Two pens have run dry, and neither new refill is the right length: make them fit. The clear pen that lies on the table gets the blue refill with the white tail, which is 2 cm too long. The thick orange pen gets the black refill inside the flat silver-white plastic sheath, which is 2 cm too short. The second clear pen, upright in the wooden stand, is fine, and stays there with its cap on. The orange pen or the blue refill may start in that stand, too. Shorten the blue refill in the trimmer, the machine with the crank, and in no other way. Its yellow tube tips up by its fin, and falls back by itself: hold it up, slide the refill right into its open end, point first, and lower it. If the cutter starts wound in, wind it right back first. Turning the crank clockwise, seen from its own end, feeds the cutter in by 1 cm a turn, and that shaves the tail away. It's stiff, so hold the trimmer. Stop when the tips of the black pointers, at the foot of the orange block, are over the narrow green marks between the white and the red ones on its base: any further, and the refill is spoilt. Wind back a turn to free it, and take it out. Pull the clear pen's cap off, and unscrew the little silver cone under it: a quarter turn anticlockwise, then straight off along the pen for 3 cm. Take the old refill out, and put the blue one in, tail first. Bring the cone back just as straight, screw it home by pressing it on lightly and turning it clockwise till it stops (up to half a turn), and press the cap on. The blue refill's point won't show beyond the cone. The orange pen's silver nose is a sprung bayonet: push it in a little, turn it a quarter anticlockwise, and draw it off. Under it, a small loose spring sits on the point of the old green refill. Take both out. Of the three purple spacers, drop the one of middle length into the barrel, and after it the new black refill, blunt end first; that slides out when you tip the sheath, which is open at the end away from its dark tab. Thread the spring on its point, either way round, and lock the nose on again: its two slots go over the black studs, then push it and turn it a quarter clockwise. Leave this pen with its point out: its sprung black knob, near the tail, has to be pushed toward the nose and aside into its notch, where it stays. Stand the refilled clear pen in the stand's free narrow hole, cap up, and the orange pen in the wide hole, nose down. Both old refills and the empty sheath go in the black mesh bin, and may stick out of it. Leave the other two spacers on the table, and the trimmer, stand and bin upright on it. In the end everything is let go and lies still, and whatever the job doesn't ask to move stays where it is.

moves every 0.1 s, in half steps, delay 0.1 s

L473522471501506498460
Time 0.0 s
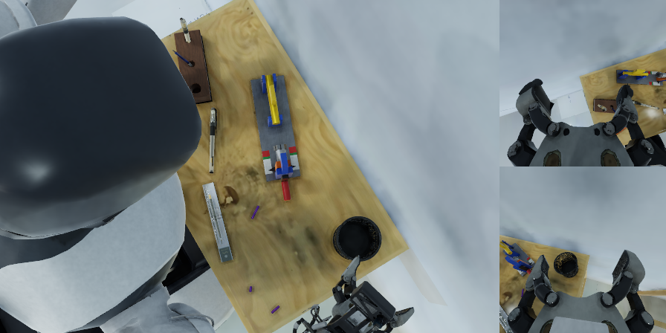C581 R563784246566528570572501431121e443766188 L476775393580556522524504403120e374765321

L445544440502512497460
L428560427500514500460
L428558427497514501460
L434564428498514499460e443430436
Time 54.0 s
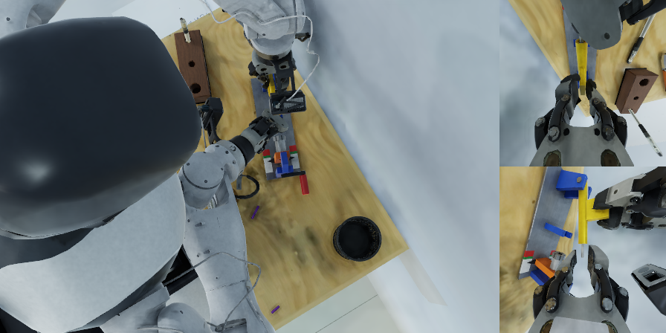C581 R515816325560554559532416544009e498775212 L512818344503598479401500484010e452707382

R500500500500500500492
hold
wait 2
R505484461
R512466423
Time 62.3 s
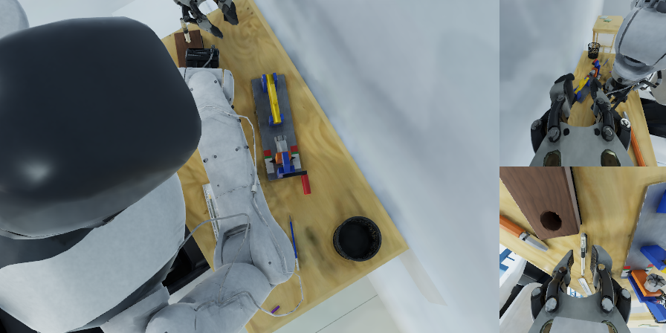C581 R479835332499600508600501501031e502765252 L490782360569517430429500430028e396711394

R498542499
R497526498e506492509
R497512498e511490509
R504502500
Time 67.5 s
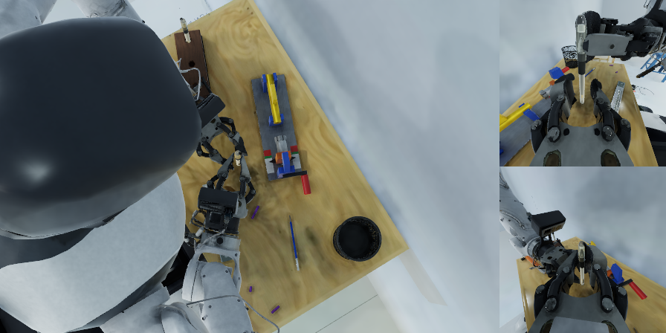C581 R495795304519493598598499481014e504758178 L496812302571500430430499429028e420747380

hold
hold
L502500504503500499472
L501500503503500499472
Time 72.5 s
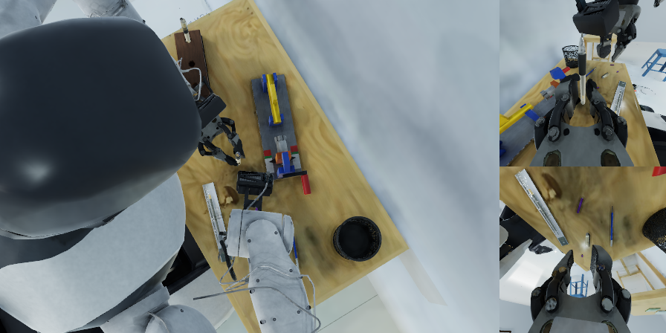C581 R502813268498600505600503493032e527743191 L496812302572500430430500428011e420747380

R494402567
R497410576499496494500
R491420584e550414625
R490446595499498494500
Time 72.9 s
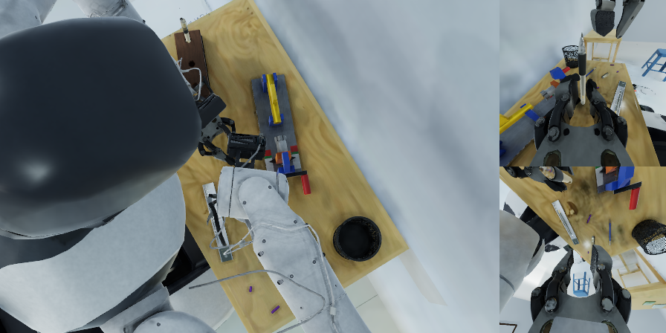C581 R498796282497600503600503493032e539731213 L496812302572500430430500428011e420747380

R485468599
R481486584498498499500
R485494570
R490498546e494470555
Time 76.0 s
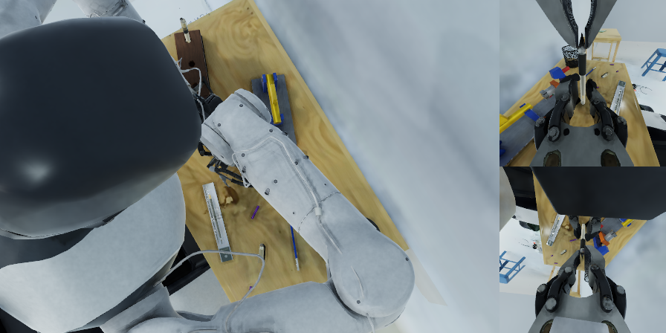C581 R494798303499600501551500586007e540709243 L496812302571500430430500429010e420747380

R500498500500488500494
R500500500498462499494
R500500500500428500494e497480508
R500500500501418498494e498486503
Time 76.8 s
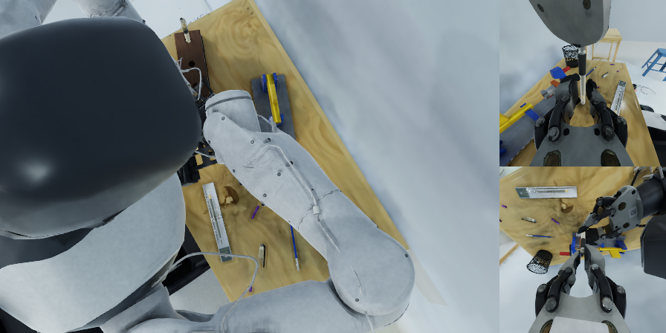C581 R494798303499600502464498593007e539702245 L495813303572501430430500428010e420747380

R501484494497480498494e476416527 L504496498
R502460497 L504498500
R501440498
R503458502
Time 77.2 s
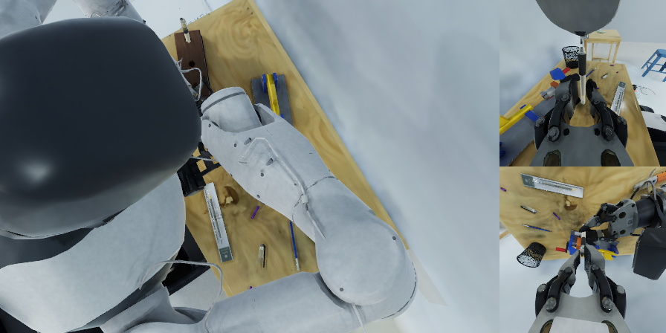C581 R494791302499600500456500590007e536690247 L496812302572500430430500428010e420747380

R502486504e490472501 L499504502
Re491482506 L499504502
L499504502
hold
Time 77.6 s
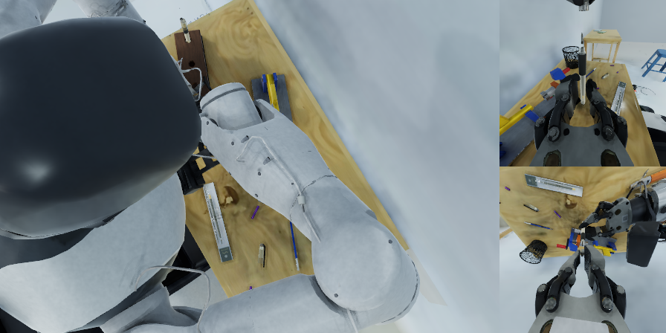C581 R494789302499600500456500590007e535685245 L496812302572500430430500428010e420747380

L499504502
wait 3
R529504461500512500494
R557508423500524500494
R560540415498530499494e514484436
R549572429498532499494e508502468
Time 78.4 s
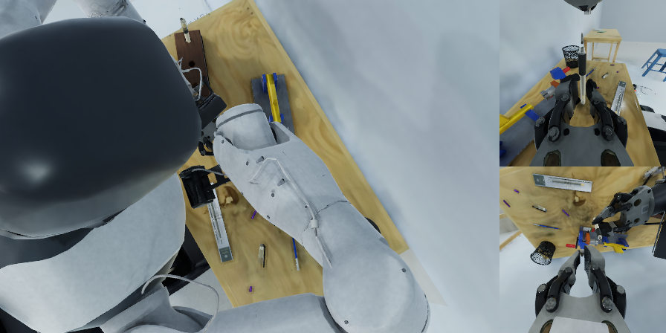C581 R502793292500600502469498595007e538686238 L496812302572500430430500428010e420747380

R542594439496532500494
R532604449497532501494
R526610455497530501494
R522610457496530502494
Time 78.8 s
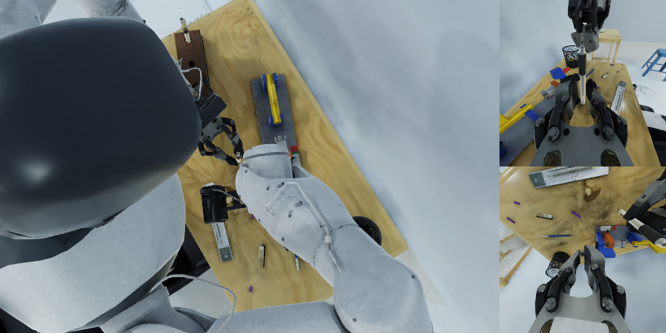C581 R510813282501600501491499600007e541694234 L496812302572500430430500428010e420747380

R521610462496530502494
R523610463497528501494
R514594473497516501494
R504580482497508501494
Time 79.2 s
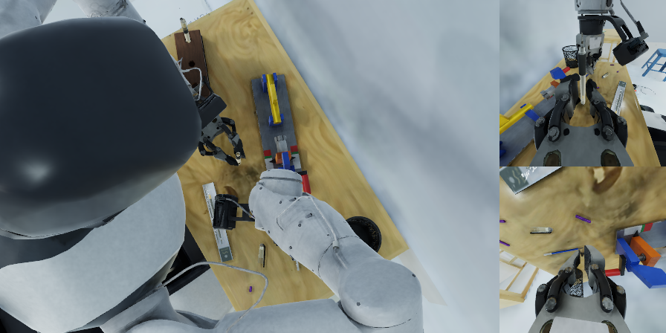C581 R514834276500600500508500600007e542708234 L496812302572500430430500428010e420747380

R500554493e497550501
R499536494e497536498
R500516500
R500506500
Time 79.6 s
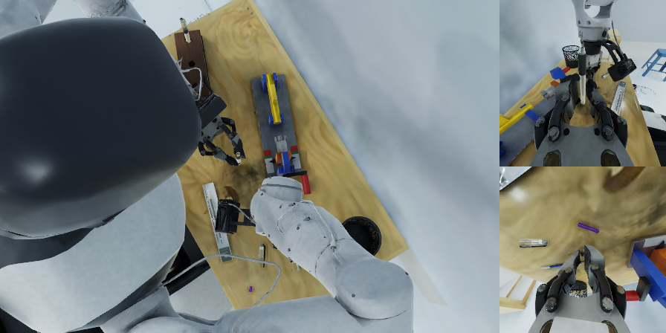C581 R514841275500600500510500600007e542716234 L496812302572500430430500428010e420747380

hold
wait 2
R502500501500500500518
R500500500500500500518
R500500500500500500514
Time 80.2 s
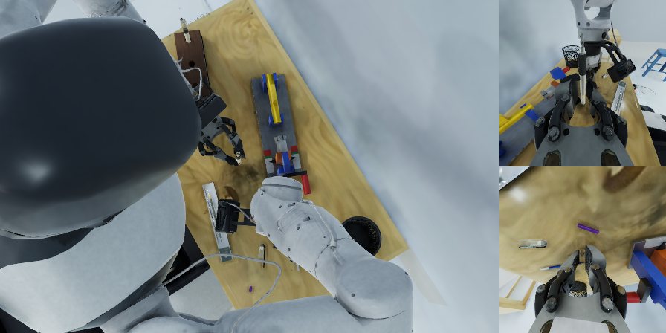C581 R514841275500600500510500600021e542716235 L496812302572500430430500428010e420747380

hold
hold
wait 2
R502454508
R501408517
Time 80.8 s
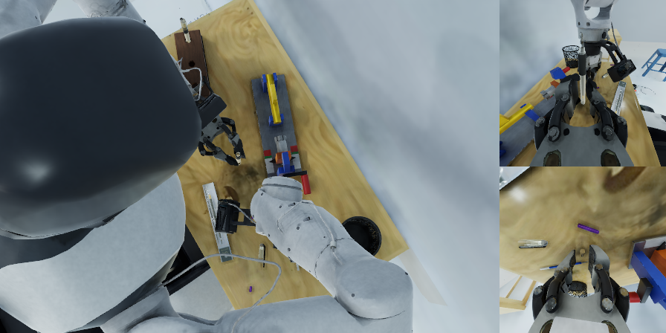C581 R513839275499600499510501600024e542713234 L496812302572500430430500428010e420747380

R505386538
R507388546501502498500
R506388551e497440489
R505390553e495440490
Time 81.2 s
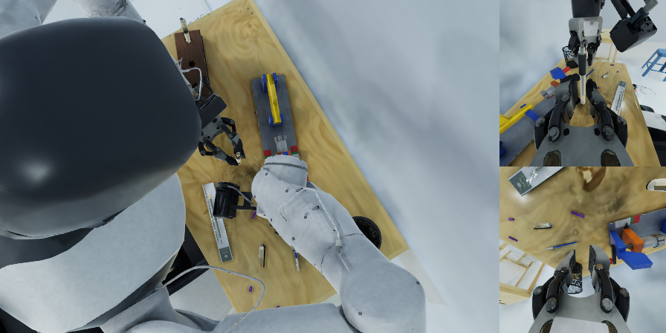C581 R514816283500600498511502599024e542700233 L496812302572500430430500428010e420747380

R498392553504502500500
R494392555
R472402556503502499500
R454412559
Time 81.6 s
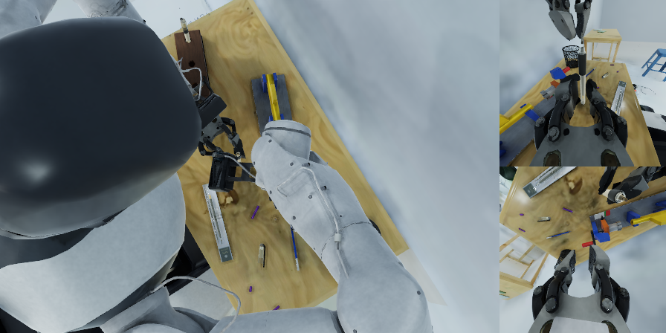C581 R511795293498600499513501599024e539688235 L496812302572500430430500428010e420747380

R428448552503502499500
R409480547
R433520524
R464546513
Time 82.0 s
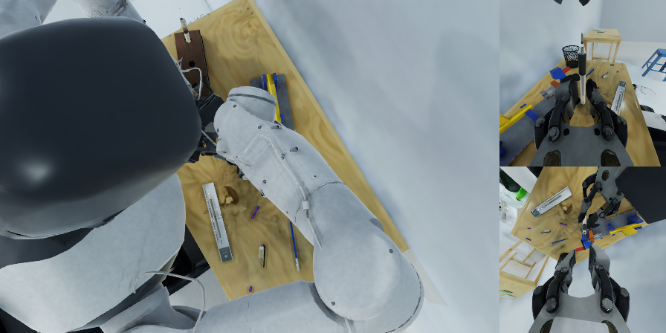C581 R496790303499600501514499599024e534683246 L496812302572500430430500428010e420747380

R489544503
R495530497
R500514500
R499506497
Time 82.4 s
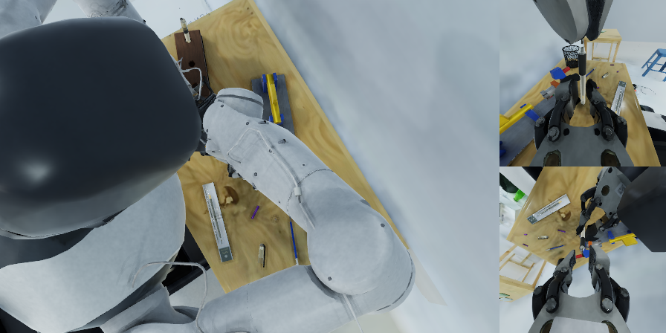C581 R494797303499600501514499599024e534687250 L496812302572500430430500428010e420747380

hold
hold
hold
R500500500500502500477
R500500500500502500477
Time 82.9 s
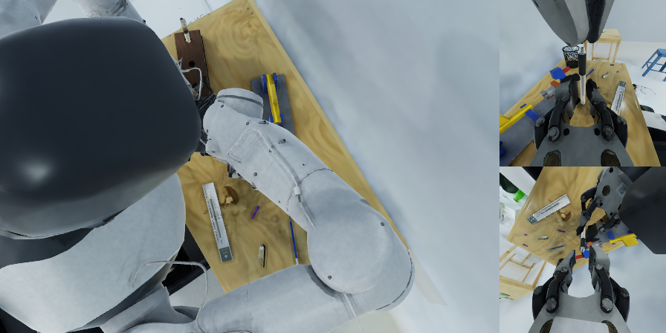C581 R494797303499600501515499599012e534688251 L496812302572500430430500428010e420747380

R499500497500500500489
hold
hold
hold
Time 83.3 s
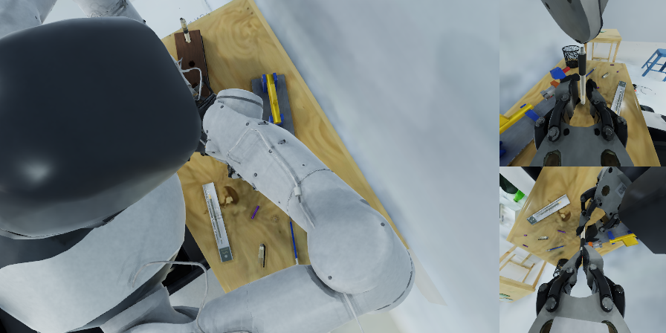C581 R494797303499600501515499599001e533685249 L496812302572500430430500428010e420747380

R501454498
R501410498
R502388501
R503386502
R504386505e485442456
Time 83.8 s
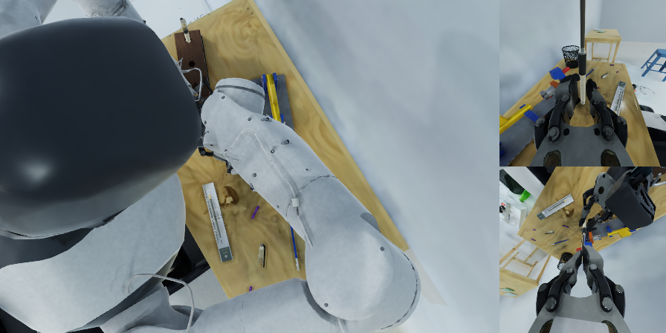C581 R494777302498600500515500599001e531676243 L496812302571500430430500429011e420747380

R504386505e482448456
R533436485502510497500
R568484467501518494500
R582524447497524493500
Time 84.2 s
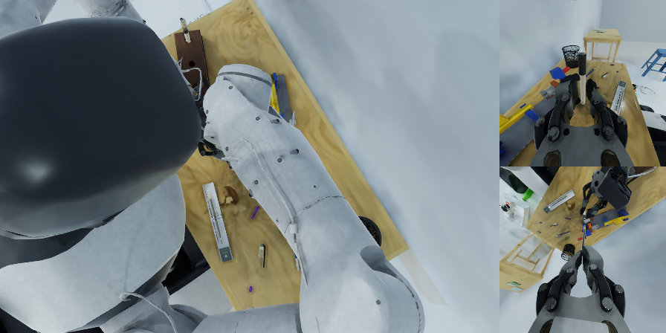C581 R500764298500600500521500598001e531669233 L496812302572500430430500428011e420747380

R587540443497526493500
R587546439498526496500
R586546438498526496500e528546432
R585548440497526493500
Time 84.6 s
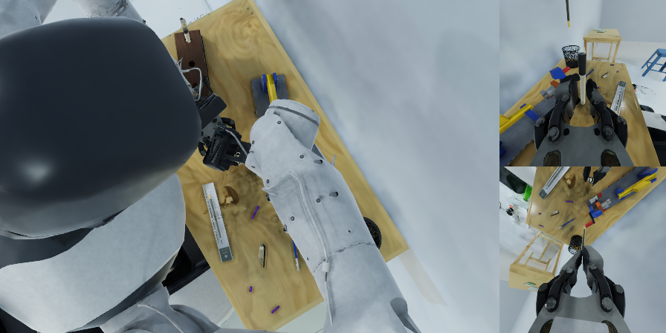C581 R519772287505600499539499592001e535674220 L496812302572500430430500428011e420747380

R584550441498526496500
R584548441498526496500
R582546443498526496500
R568538451498522496500
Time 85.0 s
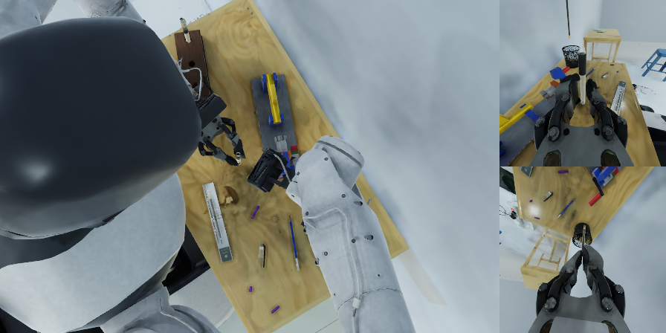C581 R537782275509600496554498584001e538682209 L496812302572500430430500428011e420747380

R558530460498520496500
R539520475499512497500
R526514485500508500500
R511506493
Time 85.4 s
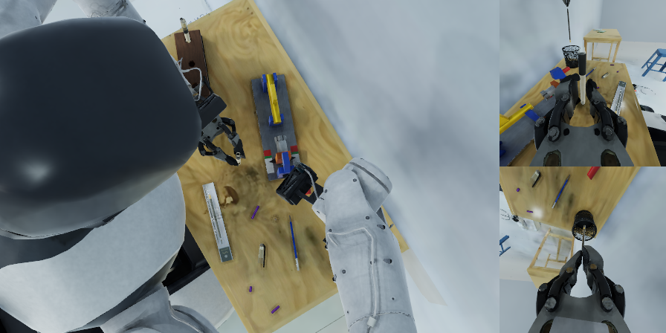C581 R545786269510599494562498578001e539686204 L496812302572500430430500428011e420747380

R505502496
hold
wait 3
R504538500
R508578498
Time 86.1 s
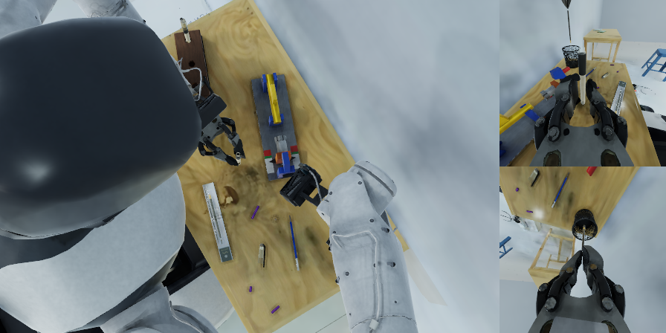C581 R546789269511599495562497578001e539688204 L496812302572500430430500428011e420747380

R505592492
R503584492
R503568495
R503554495
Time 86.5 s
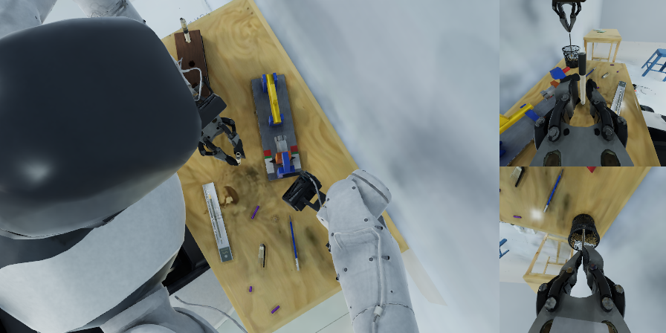C581 R548806268510599495562498578001e542696207 L496812302572500430430500428010e420747380

R504536498
R502522497
R503510499
R502504501
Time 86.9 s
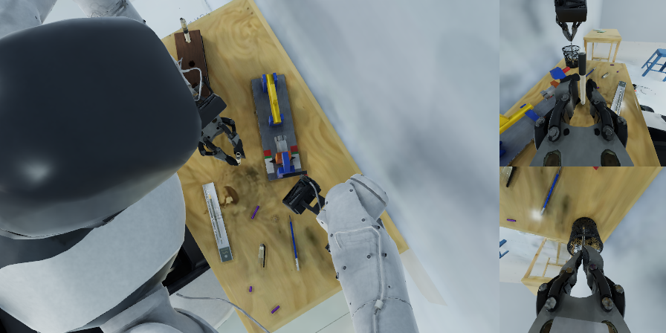C581 R548811267510599494562499578001e543699209 L496812302572500430430500428010e420747380

hold
hold
hold
R502500501501500498528
R502500501500500500528
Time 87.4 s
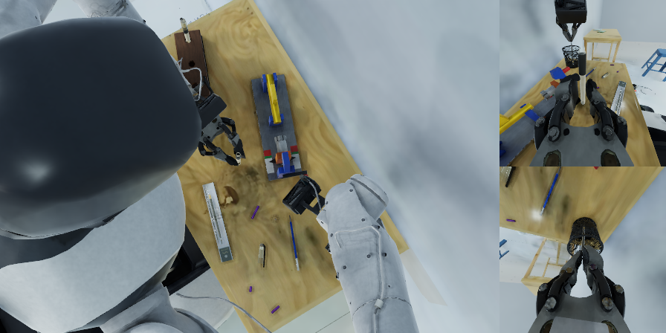C581 R548811268510599495563498578009e543699209 L496812302572500430430500428010e420747380

R498500499500500500520
hold
hold
hold
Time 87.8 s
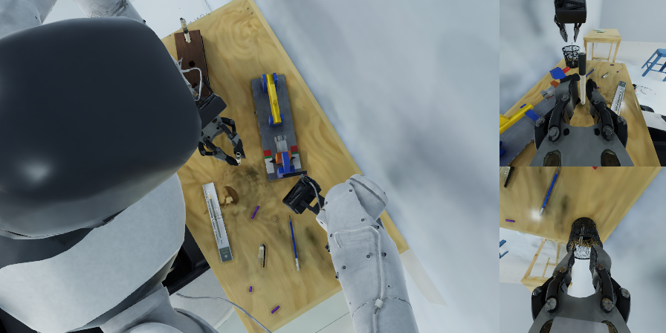C581 R548811268510599495563498578028e542698207 L496812302572500430430500428010e420747380

hold
R484466495501506503500
R469432490502514504500
R440460479507530507500
R413506465510544511500
R411552457507548511500
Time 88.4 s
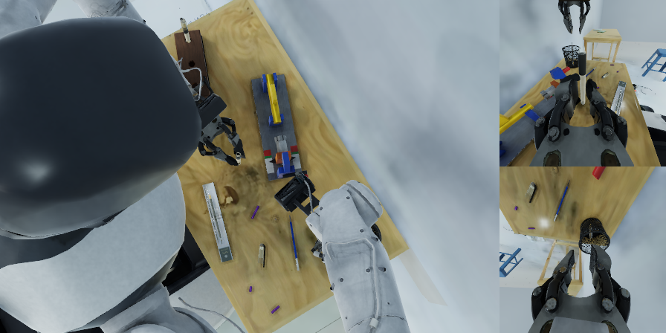C581 R537805263505600497578498562028e541699201 L496812302572500430430500428010e420747380

R426574464505550510500e497564467
R448594475502546508500e503574492
R466604486501542506500
R482592491501534503500
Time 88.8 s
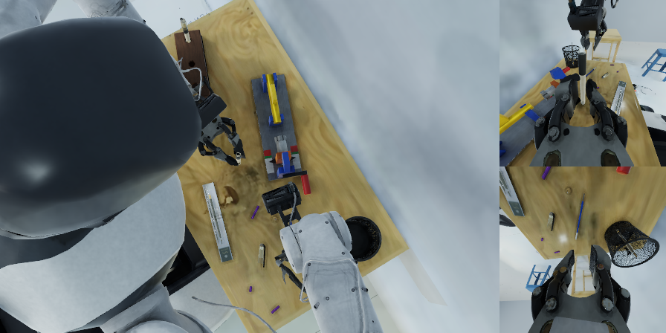C581 R527822259501600501595499531028e541709198 L496812302572500430430500428010e420747380

R486576492498526503500
R490550496499518502500
R494532499499512502500
R496516500
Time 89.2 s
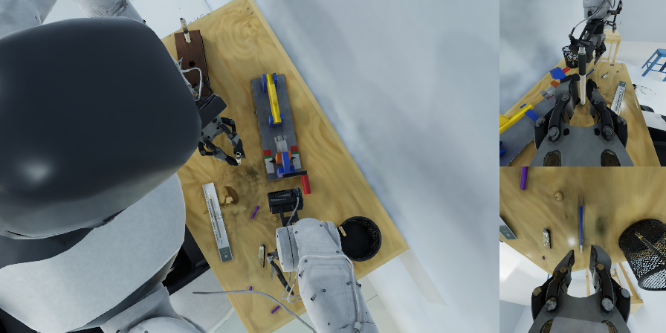C581 R525834257500600500599501517028e541717201 L496812302572500430430500428010e420747380

R499506502
hold
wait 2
R501522503
R499544502
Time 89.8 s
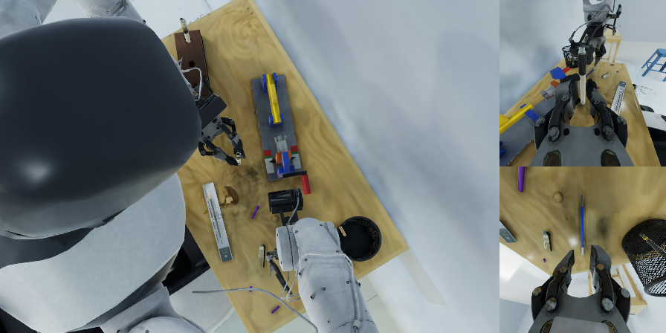C581 R525836258499600500599501516028e541719202 L496812302572500430430500428010e420747380

R499540497
R498526496
R500512500
R500504500
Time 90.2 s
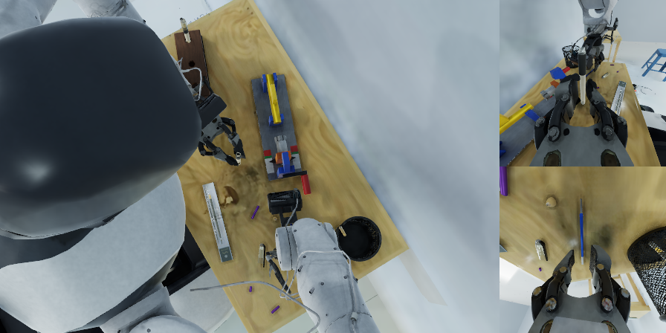C581 R525841258499600500599501516028e541722205 L496812302572500430430500428010e420747380

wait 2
R501504498
R501506498
R500506500
R500506500
R501506498
R501506498
R500506500
R500506500
R501506498
R501506498
R500506500
R500506500
R501506498
R501506498
R500506500
R500506500501500498472
R501506498501500498472
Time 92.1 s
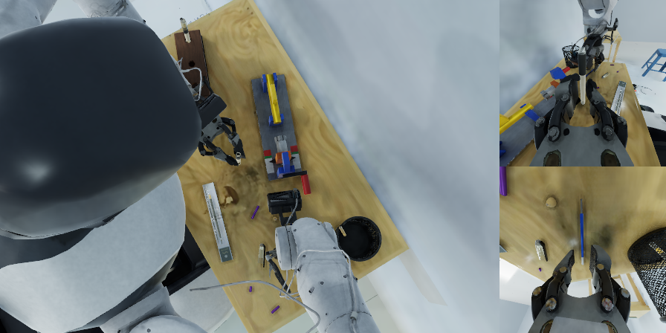C581 R525842258500600500599500516016e541722205 L496812302572500430430500428010e420747380

R498504496500500500485
R497502493
R497504493
R497504493
R495466497502500501498
R493430500504500500498
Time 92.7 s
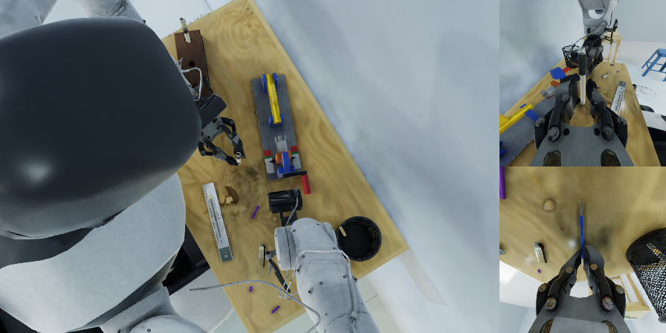C581 R524840257500600500599500516003e541721202 L496812302572500430430500428010e420747380

R483420532529504499498
R471426555549508500498
R460430553554510500498
R460432553554510500498
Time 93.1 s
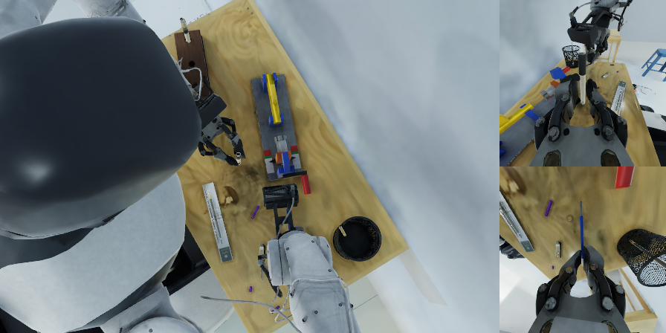C581 R520824267502595530599495510003e536717189 L496812302572500430430500428010e420747380

R458434552554510500498e451512420
R458436552554510500498e452516433
R457436551556510502498
R457436551554510500498
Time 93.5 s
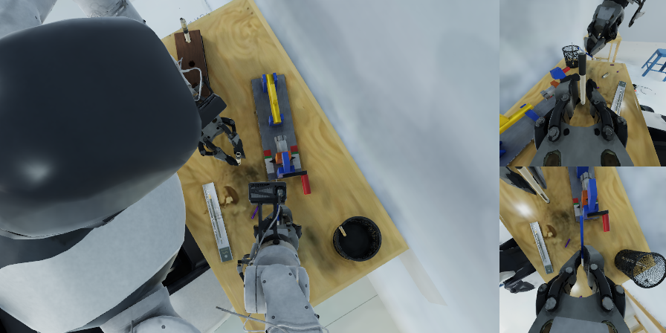C581 R512809280506575566600492501003e529719176 L496812302572500430430500428010e420747380

R454440547553510502498
R452440548553508502498
R453442549551508501498
R452442550551506501498
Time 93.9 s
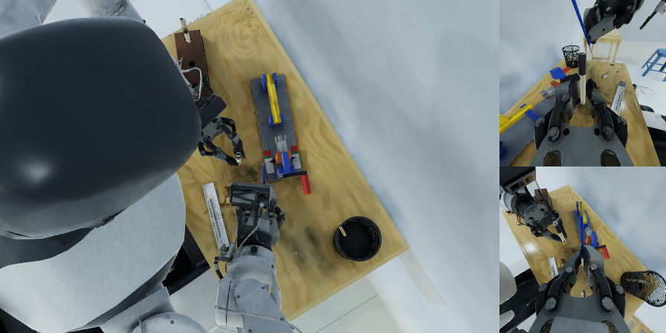C581 R505795291513542590599493490003e527725176 L496812302572500430430500428010e420747380

R455444550551506501498
R456448548551508501498
R463462541543506503498
R467474534534504502498e479570527
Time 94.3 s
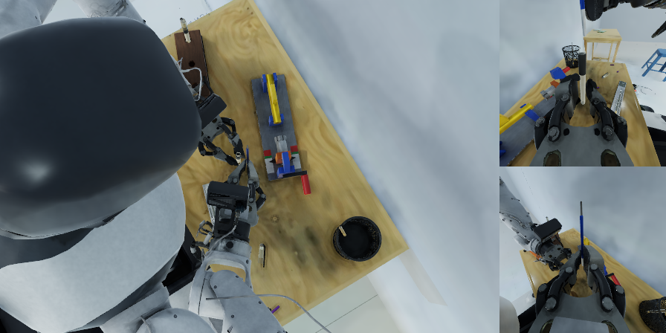C581 R497782301518506598598498482003e528737184 L496812302572500430430500428010e420747380

R484498518516502501498e478548510
R492520505
R497516501
R497504501
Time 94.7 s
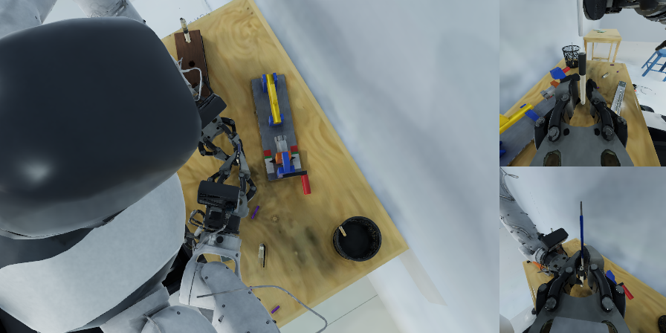C581 R495783304519500598598499481003e526744187 L496812302572500430430500428010e420747380

hold
hold
R492510502499500476498
R485520502493500451498
R485520502494500468498
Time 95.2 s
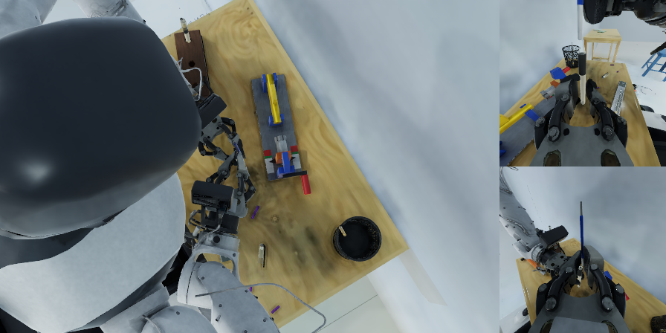C581 R494785304519499598596481481003e525746188 L496812302572500430430500428010e420747380

R492510502500498493498e483514489
R497508501e475514475
R504512498
R498508499
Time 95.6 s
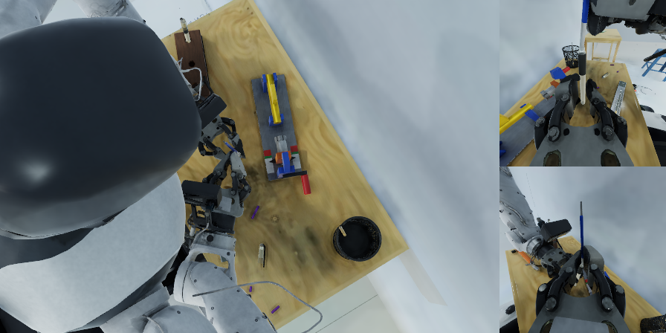C581 R493787304519498598596478481003e524748189 L496812302572500430430500428010e420747380

R494506501
R498504499502500508498e479510480
R504502498504500517498e474508470
R507502497503500521498
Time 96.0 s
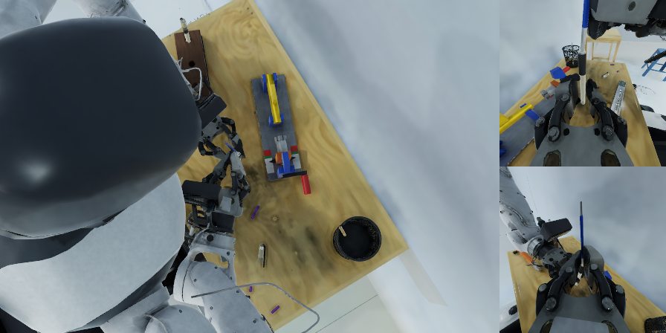C581 R493787304518497598597484481003e521749187 L496812303572500430430500428010e420747380

R508504498502500520498
R507504497502500520498
R508502495503500521498
R504510498503500511498
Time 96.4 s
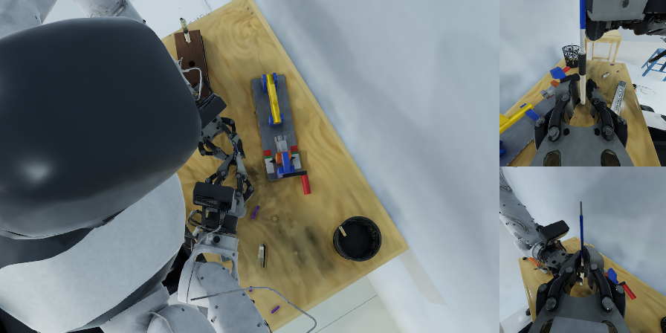C581 R494788304519498598598500481003e519750184 L496812303572500430430500428010e420747380

R502520501
R502518501e489510495
R500506500e490504494
hold
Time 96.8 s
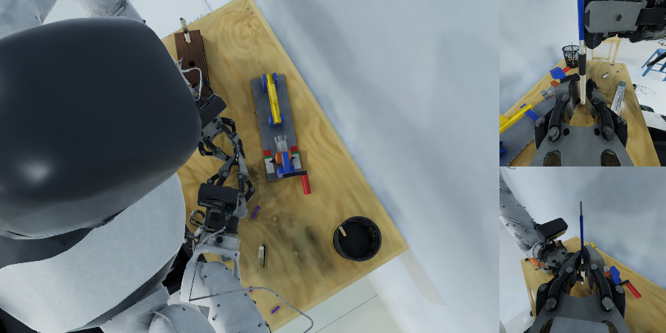C581 R494790304519498598598500481003e518751184 L496812302572500430430500428010e420747380

hold
hold
R500500500500500500524
R500500500500500500524
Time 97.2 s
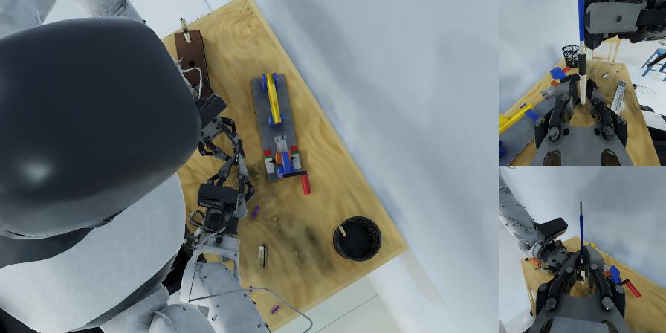C581 R494790304519498598598500481009e518751183 L496812302572500430430500428010e420747380

R500500500500500500517
hold
hold
hold
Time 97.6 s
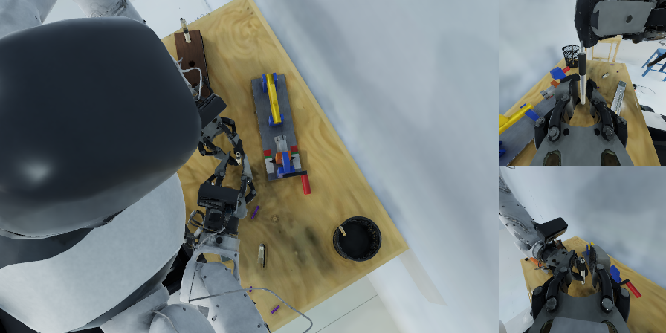C581 R494790304519498598598500481026e518751183 L496812302572500430430500428010e420747380

hold
R494498468
R490498437498498499500
R496520446481484488500
